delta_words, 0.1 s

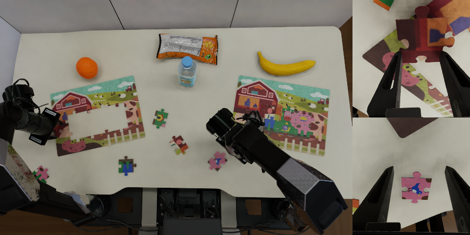R 132 812 56, 0 100 0, 75 0 -66, 60. L -441 807 117, 0 100 -1, 41 1 91, 44. Camera 849, -5 98 19, 100 5 0

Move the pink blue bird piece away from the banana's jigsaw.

R left 13 down 1 near 15 cw 2 close 1 L right 24 away 18 ccw 9 close 6
